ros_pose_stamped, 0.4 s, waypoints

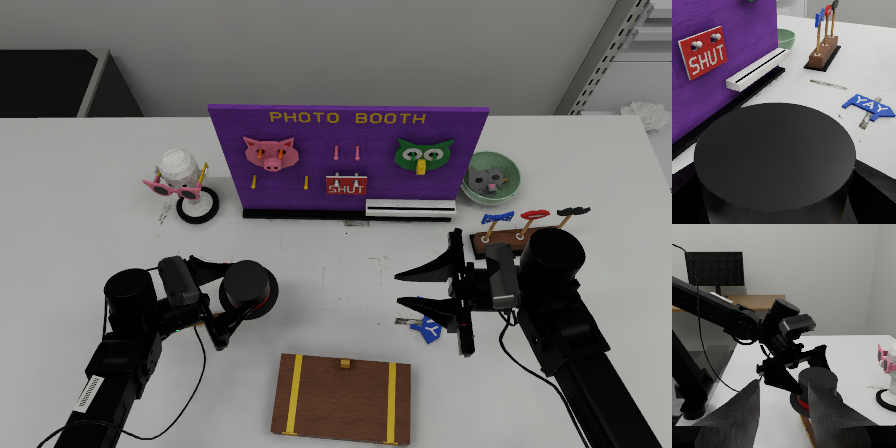R 238 -81 321, 2 100 0, 100 -2 0, 29. L 303 169 169, 50 -82 -27, -85 -52 -2, 73. Camera 5 0 908, 49 1 -87, 1 -100 -1
right_pose: {position: {x: 0.2382, y: -0.0808, z: 0.3208}, orientation: {x: -0.506, y: -0.495, z: -0.506, w: 0.493}}
right_gripper: {position: 0.0286}
left_pose: {position: {x: 0.3028, y: 0.1686, z: 0.1689}, orientation: {x: 0.691, y: -0.396, z: 0.530, w: 0.290}}
left_gripper: {position: 0.0728}

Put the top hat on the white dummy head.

right_pose: {position: {x: 0.2383, y: -0.0807, z: 0.3209}, orientation: {x: -0.506, y: -0.495, z: -0.506, w: 0.493}}
right_gripper: {position: 0.0297}
left_pose: {position: {x: 0.4388, y: 0.2558, z: 0.2200}, orientation: {x: 0.762, y: -0.208, z: 0.596, w: 0.149}}
left_gripper: {position: 0.0314}
